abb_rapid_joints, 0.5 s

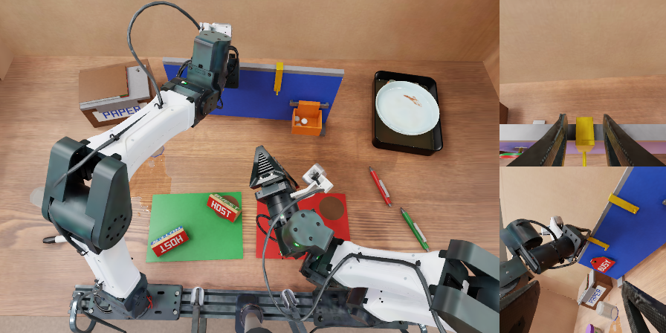R joints 62 71 15 62 45 62, 253 -36 235, 96 27 7, 17 -37 -91, 77. L joints -25 106 83 -6 -18 -10, 520 70 234, 88 -7 -46, -7 -100 0, 34. Camera -47 1 799, 45 0 -89, 1 -100 1
T_ROB_R: MoveAbsJ [61.8,71.3,15.4,61.5,44.8,61.9], vmax, fine, tool0;
T_ROB_R: g_MoveTo 76.6;
T_ROB_L: MoveAbsJ [-24.6,106.3,83.2,-6.0,-18.3,-9.6], vmax, fine, tool0;
T_ROB_L: g_MoveTo 34.2;

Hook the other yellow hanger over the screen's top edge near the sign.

T_ROB_R: MoveAbsJ [60.0,62.7,26.9,17.4,31.4,70.9], vmax, fine, tool0;
T_ROB_R: g_MoveTo 94.8;
T_ROB_L: MoveAbsJ [-26.1,103.2,80.6,-8.1,-20.1,-10.9], vmax, fine, tool0;
T_ROB_L: g_MoveTo 35.1;
